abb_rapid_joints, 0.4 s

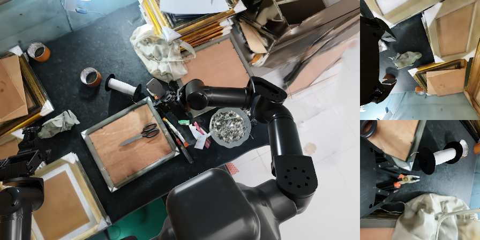R joints -52 -31 71 -100 -108 41 -63, 475 -27 19, 47 17 -87, 34 -94 0, 60. L joints -23 86 -35 -102 170 -4 45, 507 475 133, 57 -7 -82, 80 -21 57, 104. Camera 225 -3 967, 13 -7 -99, -43 -90 0
T_ROB_R: MoveAbsJ [-51.5,-31.2,71.4,-99.7,-108.3,41.2,-62.6], vmax, fine, tool0;
T_ROB_R: g_MoveTo 60.4;
T_ROB_L: MoveAbsJ [-22.5,85.7,-34.6,-101.9,170.0,-3.6,45.0], vmax, fine, tool0;
T_ROB_L: g_MoveTo 103.5;

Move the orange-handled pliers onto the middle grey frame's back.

T_ROB_R: MoveAbsJ [-51.2,-31.1,71.7,-99.4,-107.5,40.9,-62.0], vmax, fine, tool0;
T_ROB_R: g_MoveTo 61.3;
T_ROB_L: g_MoveTo 104.4;
